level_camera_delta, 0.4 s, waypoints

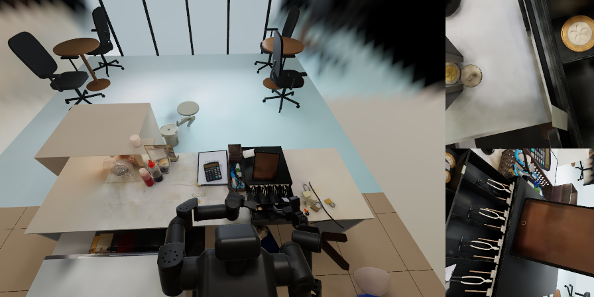R 351 1080 467, -26 55 80, 95 -1 31, 107. L 79 1230 475, 0 100 0, -21 0 -98, 25. Camera 1243, 0 77 64, 100 0 0

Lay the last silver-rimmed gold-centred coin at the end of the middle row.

L499488499499500501494
